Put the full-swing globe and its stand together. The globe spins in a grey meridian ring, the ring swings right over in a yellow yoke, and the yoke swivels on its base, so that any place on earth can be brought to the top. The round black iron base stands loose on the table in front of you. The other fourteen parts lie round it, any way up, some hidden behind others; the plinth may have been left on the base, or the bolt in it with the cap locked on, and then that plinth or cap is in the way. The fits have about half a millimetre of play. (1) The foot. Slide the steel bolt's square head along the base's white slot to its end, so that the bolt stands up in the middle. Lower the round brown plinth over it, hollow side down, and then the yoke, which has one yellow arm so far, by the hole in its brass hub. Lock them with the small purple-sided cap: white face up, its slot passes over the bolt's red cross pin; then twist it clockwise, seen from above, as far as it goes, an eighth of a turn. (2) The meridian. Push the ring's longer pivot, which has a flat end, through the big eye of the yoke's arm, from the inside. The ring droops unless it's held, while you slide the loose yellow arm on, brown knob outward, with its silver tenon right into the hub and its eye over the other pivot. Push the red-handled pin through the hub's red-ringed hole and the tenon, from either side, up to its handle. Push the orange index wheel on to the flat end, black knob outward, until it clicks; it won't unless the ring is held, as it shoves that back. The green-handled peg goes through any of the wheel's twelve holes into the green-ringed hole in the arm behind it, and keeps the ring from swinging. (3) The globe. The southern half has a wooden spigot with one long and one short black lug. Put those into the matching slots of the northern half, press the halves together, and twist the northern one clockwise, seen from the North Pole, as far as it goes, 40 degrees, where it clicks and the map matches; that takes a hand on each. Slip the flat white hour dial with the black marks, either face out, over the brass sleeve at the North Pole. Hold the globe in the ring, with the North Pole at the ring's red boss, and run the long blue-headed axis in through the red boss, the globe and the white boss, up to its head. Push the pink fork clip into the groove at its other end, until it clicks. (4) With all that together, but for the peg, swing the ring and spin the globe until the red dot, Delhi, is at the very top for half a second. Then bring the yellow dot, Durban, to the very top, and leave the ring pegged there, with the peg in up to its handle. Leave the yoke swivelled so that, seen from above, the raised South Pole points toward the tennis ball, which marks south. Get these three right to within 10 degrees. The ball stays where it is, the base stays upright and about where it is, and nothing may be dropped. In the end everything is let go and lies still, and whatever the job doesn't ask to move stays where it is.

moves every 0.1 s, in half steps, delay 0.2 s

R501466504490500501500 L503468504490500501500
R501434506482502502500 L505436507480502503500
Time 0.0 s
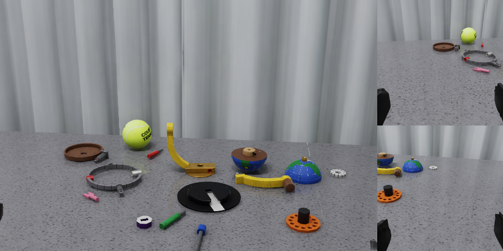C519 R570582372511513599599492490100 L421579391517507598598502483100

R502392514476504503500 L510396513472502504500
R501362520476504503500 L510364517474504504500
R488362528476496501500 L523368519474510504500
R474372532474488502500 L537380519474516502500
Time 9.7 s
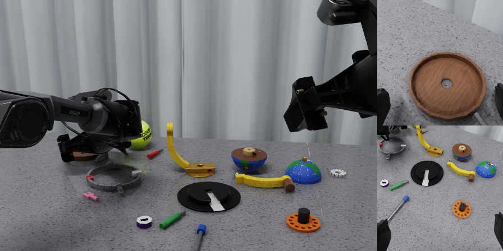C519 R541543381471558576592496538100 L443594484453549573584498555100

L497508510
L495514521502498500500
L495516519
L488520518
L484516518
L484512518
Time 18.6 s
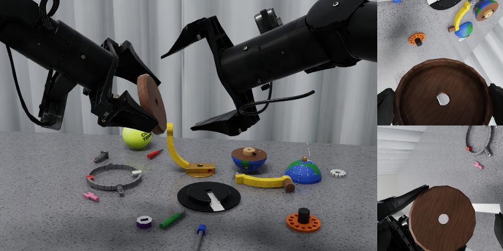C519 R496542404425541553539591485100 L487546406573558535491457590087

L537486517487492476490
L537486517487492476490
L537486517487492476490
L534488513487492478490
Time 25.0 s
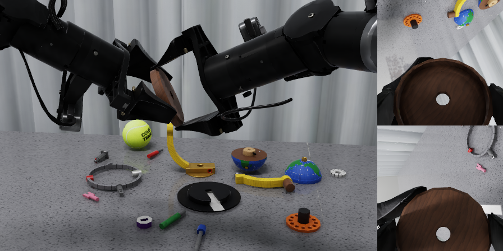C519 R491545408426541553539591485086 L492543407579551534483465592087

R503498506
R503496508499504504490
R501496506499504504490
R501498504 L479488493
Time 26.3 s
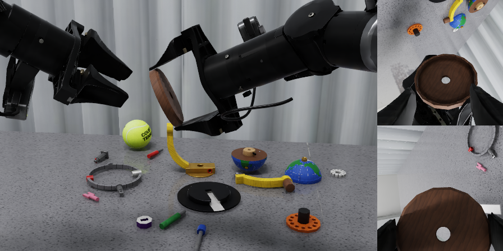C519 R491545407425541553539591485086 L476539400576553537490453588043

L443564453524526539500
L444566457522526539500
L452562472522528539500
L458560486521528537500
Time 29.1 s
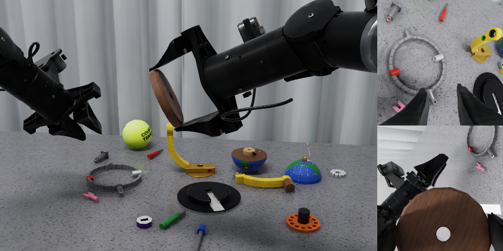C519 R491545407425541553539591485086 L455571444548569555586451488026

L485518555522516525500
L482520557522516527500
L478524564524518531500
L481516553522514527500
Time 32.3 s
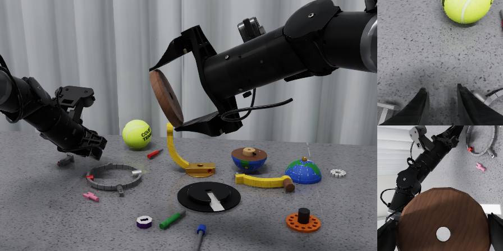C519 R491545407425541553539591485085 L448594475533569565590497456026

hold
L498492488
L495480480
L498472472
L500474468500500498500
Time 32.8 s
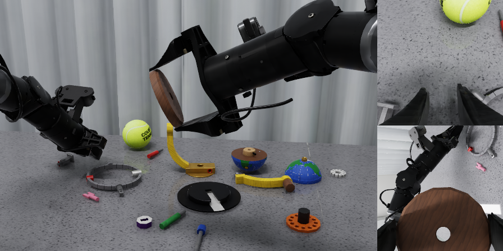C519 R491545407425541553539591485085 L448593474534569565590498456026

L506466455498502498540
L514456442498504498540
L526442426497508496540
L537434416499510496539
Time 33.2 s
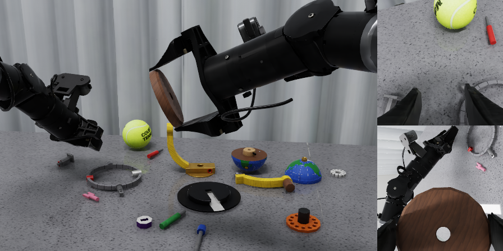C519 R491545407425541553539591485085 L448585469535567565589499454051

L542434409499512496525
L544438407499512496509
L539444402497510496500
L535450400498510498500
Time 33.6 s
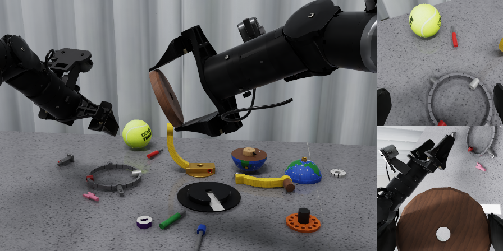C519 R491545407425541553539591485085 L454570455540565564585499448098

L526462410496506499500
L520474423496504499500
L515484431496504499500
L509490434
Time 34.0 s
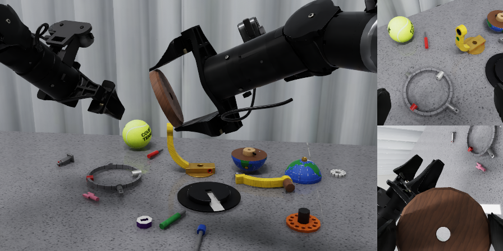C519 R491545407425541553539591485085 L460557438545563563581500442099

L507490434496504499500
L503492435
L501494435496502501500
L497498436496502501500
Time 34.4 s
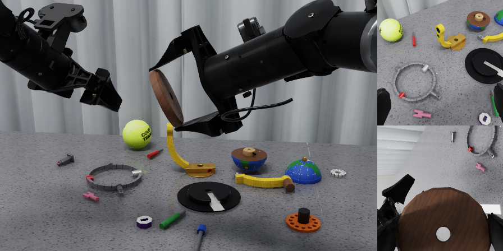C519 R491545407425541553539591485085 L461549425548561563579500439099

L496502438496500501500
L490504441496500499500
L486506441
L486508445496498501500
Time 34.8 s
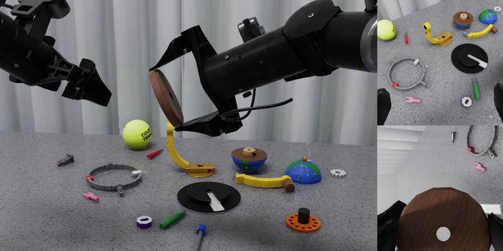C519 R491545407425541553539591485085 L459543410550559563578501437099

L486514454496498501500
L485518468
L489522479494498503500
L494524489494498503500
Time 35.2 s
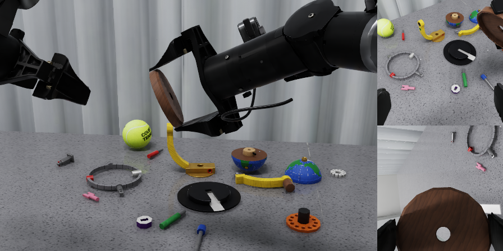C519 R491545407425541553539591485085 L455539397552556564577501437099

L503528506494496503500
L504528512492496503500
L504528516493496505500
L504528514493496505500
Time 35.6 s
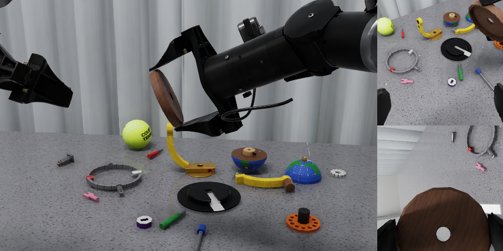C519 R491545407425541553539591485085 L452538391553554565577500437099

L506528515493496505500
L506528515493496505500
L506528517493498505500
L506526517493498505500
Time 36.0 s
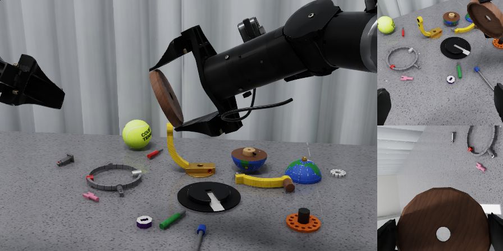C519 R491545407425541553539591485085 L450538388553553565578499437099

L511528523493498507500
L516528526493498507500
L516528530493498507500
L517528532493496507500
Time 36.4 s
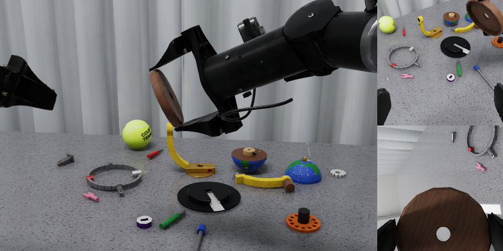C519 R491545407425541553539591485085 L449537386554553566578499437099

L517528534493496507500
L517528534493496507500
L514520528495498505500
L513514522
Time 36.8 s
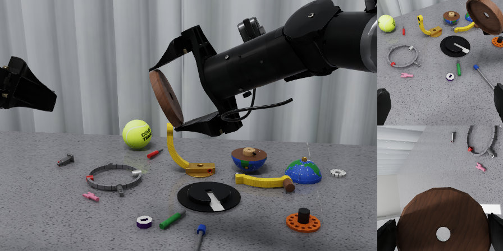C519 R491545407425541553539591485085 L449538386553553566578499438099

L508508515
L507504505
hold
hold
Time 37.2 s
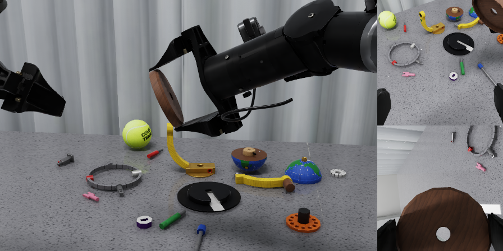C519 R491545407425541553539591485085 L450540389551556565579500438099

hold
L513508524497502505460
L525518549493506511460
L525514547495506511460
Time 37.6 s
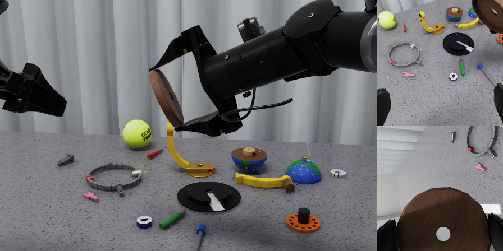C519 R491545407425541553539591485085 L450541390551556565578500438091

L522512554497508508462
L521512562497506506475
L519510566497508506492
L515514569497508505500
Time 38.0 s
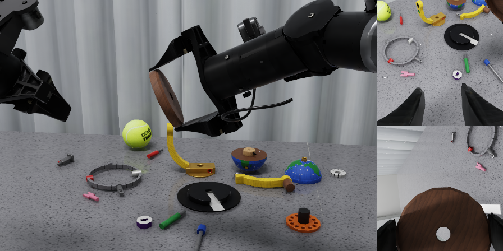C519 R491545407425541553539591485085 L454547399548564560577502436031

L510514569496506503500
L507512568498506502500
L503512566
L499512565500504498500
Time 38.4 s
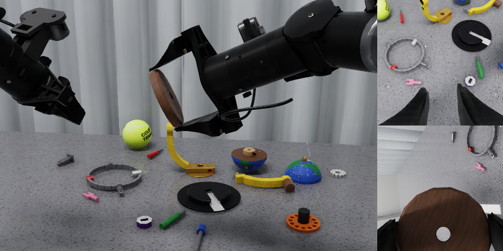C519 R491545407425541553539591485085 L456552412547569555575502434027

L496512561499504496500
L492510560499504496500
L488510558501504494500
L487506554501504494500
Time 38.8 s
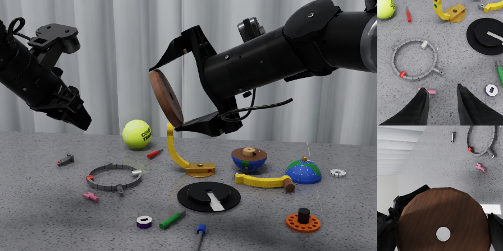C519 R491545407425541553539591485085 L455560425546572553574502433027

L483506553503502494500
L481506551503502492500
L481502549503502492500
L478502547503502492500
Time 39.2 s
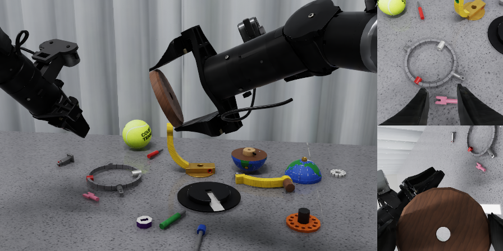C519 R491545407425541553539591485085 L451567438545573551574501433027

L476500546505500491500
L475498542505500489500
L473498538507500489500
L473496538507500489500
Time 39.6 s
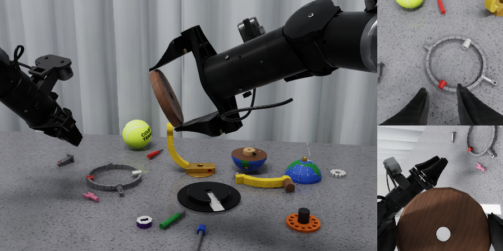C519 R491545407425541553539591485085 L444576449544574551576500435027

L475494536507500489500
L475492536507500489500
L474494534507500489500
L476490532509502489500
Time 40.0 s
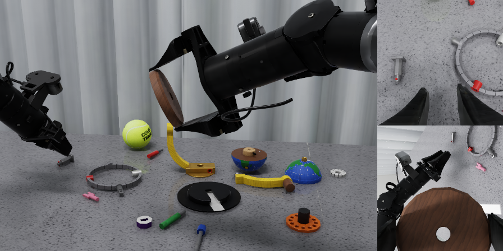C519 R491545407425541553539591485085 L437584458543573552578499437027

L485486526509502489500
L495476521509502489500
L504468516509504489500
L510460511509504489500
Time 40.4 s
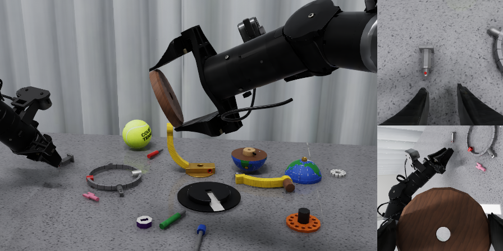C519 R491545407425541553539591485085 L429594465541573554580499440027

L516450502509506489500
L520446499509506489500
L524444499509506489500
L524444501511506488500
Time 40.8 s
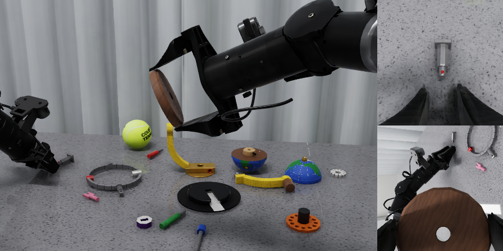C519 R491545407425541553539591485085 L427599469541574554581499441027

L526446500509506489500
L526450498509508489500
L526454496507508489500
L525456492505508489500
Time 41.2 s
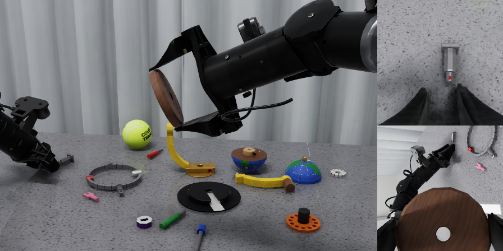C519 R491545407425541553539591485085 L426599471540572556582499442027

L525456489505508489500
L524456485503508490500
L524456485503508490500
L526456482503508492500
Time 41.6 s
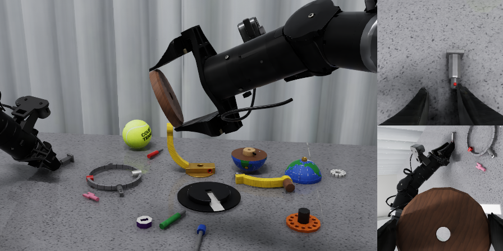C519 R491545407425541553539591485085 L426599473541571557582500443027

L526456482503508492500
L524458483503508492500
L520460485503508492500
L515468490503506494500
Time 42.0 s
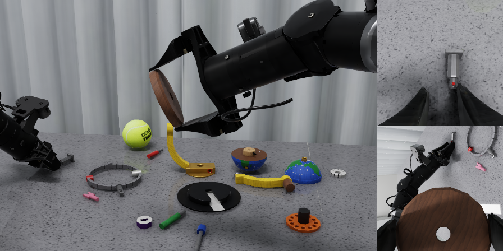C519 R491545407425541553539591485085 L427599472541571557581499442027

L509482493
L506492497
hold
hold
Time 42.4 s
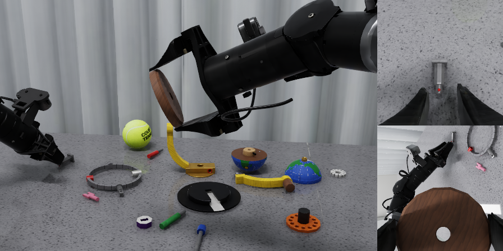C519 R491545407425541553539591485085 L429594471545569557579498439027

hold
L503508508
L508512515502502502500
L509514519
L509514521
L509512521
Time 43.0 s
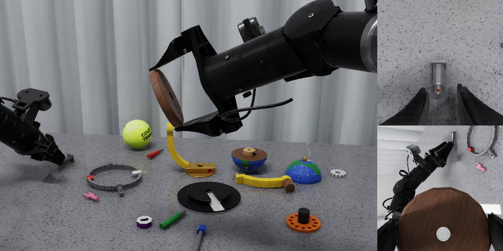C519 R491545407425541553539591485085 L430595471546569556579497439027

L509510523
L509510523
L509510523
L508506517
